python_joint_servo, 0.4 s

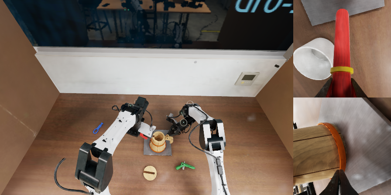R joints 8 150 119 -85 -52 -38, 391 -61 42, -38 74 -55, 33 -45 -83, 0. L joints -21 102 88 -66 -6 86, 352 134 163, 19 3 -98, -94 29 -18, 18. Camera -45 70 889, 66 1 -75, 3 -100 1
right.servo_j([0.135, 2.623, 2.082, -1.492, -0.915, -0.663])
right.gripper.move(0.000)
left.servo_j([-0.367, 1.777, 1.540, -1.160, -0.112, 1.501])
left.gripper.move(0.018)

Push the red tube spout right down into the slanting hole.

left.servo_j([-0.394, 1.755, 1.490, -1.106, -0.125, 1.522])
left.gripper.move(0.000)
